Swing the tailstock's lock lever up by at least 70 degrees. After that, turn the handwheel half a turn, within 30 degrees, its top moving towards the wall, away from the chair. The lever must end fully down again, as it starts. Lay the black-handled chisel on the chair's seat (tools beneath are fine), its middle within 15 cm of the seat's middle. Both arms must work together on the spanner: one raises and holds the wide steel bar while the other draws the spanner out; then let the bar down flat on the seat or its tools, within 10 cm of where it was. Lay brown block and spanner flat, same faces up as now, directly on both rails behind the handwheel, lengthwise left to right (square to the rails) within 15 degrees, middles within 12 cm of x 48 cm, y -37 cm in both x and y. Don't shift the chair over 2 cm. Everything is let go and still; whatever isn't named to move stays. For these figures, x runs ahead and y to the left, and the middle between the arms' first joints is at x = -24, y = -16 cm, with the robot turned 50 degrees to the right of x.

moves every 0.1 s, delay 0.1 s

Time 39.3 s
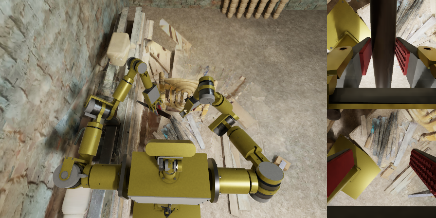C558 R530737394487598512576502565069e588709373 L493755404523595481562501579031e425708379

R442497504504489502492 L502499498
R448499502503491502490
R456498501502492502495e487477496
R470499501502494501494e498476499
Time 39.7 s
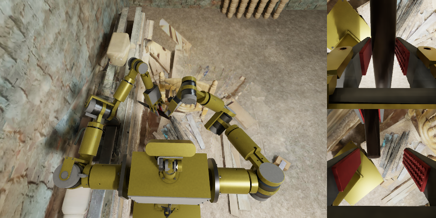C558 R510736396482597514567502574057e582700373 L494755404523595480562501578031e426708379

R484499503502497500500
R493500501
hold
Re504497501
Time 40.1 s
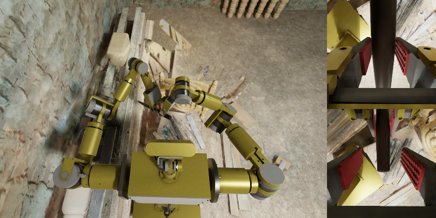C558 R504736397481597515564501577054e581695372 L494755404523595480562501578031e426708379

Re504496501
hold
hold
hold
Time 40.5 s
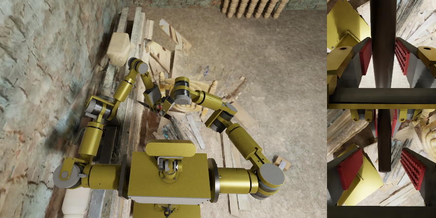C558 R503736396480597515563501577054e581694372 L494755404523595480562501578031e426708379

R499506503500499500500
R499513505
R498519507500498500500
R497523507e509506503
R497522505e508505503
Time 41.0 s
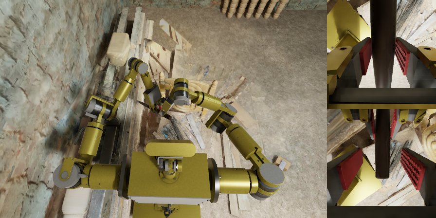C558 R502741398480597515561500579054e582697373 L494755404523595480562501578031e426708379

R499518504
R497515503
R497512502
R499507501500499500460
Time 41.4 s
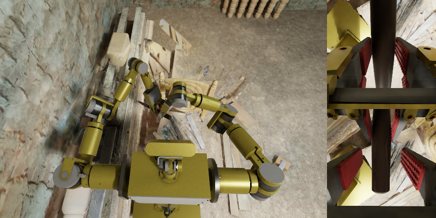C558 R501749400480597515561500579054e584699373 L494755404523595480562501578031e426708379

R500502500500499500460
R500500500500500500468
R500500500500500500481
R500500500500500500481
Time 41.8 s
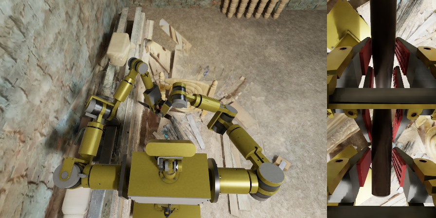C558 R501750400480597515561501579030e584700373 L494755404523595480562501578031e426708379

R500500500500500500481
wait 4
L500500500500500500528
L500501500501500500528
L500500500500500500524
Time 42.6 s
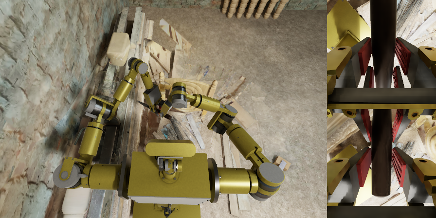C558 R501750400480597515561500579030e584700373 L494755403523595480563501578050e426709379

L499500500500500500507
hold
hold
hold
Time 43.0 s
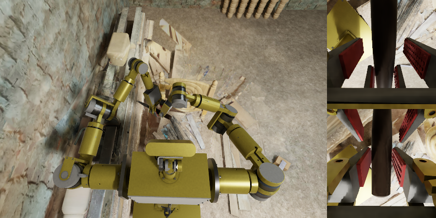C558 R501750400480597515561500579030e584700373 L494755403523595480563501578057e426709379

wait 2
R499508501
R497515502
R502531501500503500490
R507544499501506501490
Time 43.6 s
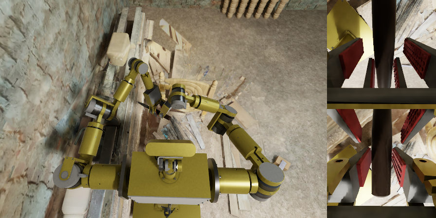C558 R501757401480597516563500578030e586707373 L494755403523595480563501578057e426708379

R519549492501510502490e518555497 L498495502
R529551487502514502490e522566491 L495489504501500501500
R530552485502514502490 L492481507502500503500
R530552486502513502490 L489475509502500503500
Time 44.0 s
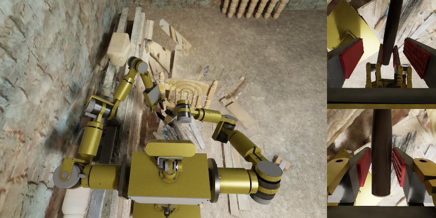C558 R509775398481596522575500567030e592727370 L493752404522596481563501578057e426706379

R527554488502513503490e506585455 L491479508
R523556488502512503490e502583443 L494486506502500501500
R518558489502510503490 L497493502
R516559492503509503490 L500498501
